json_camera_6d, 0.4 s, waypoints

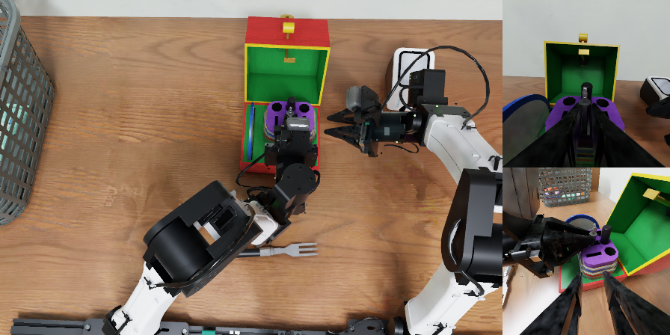R 164 -82 846, -88 -6 47, 25 -90 35, 28. L 80 -96 860, 4 -91 40, 100 3 -5, 17. Camera 893, -1 -35 -94
{"right": {"position": [0.164, -0.082, 0.846], "rotation": [-0.408, -0.428, -0.807, 0.249, -0.902, 0.352], "gripper": 0.028}, "left": {"position": [0.080, -0.096, 0.860], "rotation": [-0.034, -0.407, -0.913, 0.998, 0.027, -0.049], "gripper": 0.017}}

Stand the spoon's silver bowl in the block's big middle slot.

{"right": {"position": [0.164, -0.082, 0.846], "rotation": [-0.407, -0.430, -0.806, 0.249, -0.901, 0.355], "gripper": 0.029}, "left": {"position": [0.078, -0.065, 0.810], "rotation": [0.026, -0.440, -0.898, 0.993, 0.113, -0.026], "gripper": 0.044}}
